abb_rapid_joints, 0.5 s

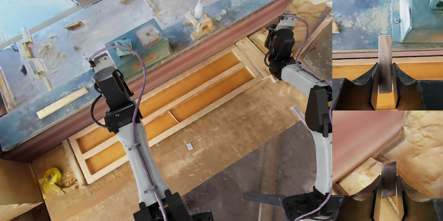R joints -1 150 111 25 24 2, 690 -316 66, 87 -43 -22, -43 -90 6, 23. L joints 15 102 91 -23 -3 -2, 492 368 232, 79 26 -56, 32 -95 1, 21. Camera 135 205 899, 34 1 -94, -18 -98 -8
T_ROB_R: MoveAbsJ [-1.4,149.8,111.3,24.8,24.4,1.9], vmax, fine, tool0;
T_ROB_R: g_MoveTo 22.8;
T_ROB_L: MoveAbsJ [14.7,102.0,90.9,-22.6,-3.2,-2.5], vmax, fine, tool0;
T_ROB_L: g_MoveTo 20.8;

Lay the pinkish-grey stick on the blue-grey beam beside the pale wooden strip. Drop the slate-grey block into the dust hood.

T_ROB_R: MoveAbsJ [-4.9,157.2,124.1,25.5,24.0,1.9], vmax, fine, tool0;
T_ROB_R: g_MoveTo 0.0;
T_ROB_L: MoveAbsJ [20.0,116.1,109.3,-28.1,0.8,0.5], vmax, fine, tool0;
T_ROB_L: g_MoveTo 0.0;
